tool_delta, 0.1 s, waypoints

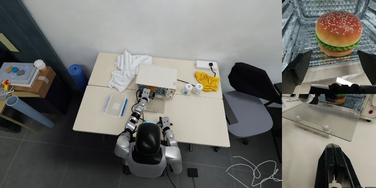R 158 1084 386, -29 36 89, 95 1 31, 0. L 77 1078 605, 32 34 88, 94 -2 -33, 81. Camera 1131, 1 88 47, 100 -2 0

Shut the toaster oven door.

R495502505501500499500 L520502429497504503501
